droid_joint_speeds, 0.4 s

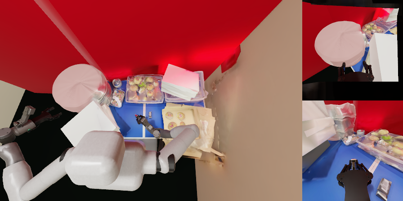R joints 45 43 -127 -97 40 -37 -38, 288 -20 68, 63 74 -25, 76 -65 -1, 16. L joints 76 50 -83 -96 -46 21 -71, 264 542 334, 69 -39 -61, -49 -87 0, 72. Camera 116 -165 1126, 30 2 -95, 4 -100 -1

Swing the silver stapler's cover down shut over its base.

[0.00, 0.00, -0.02, 0.01, 0.08, 0.05, 0.05, 0.86, 0.00, 0.00, 0.00, 0.00, 0.00, 0.00, 0.00, 0.00]
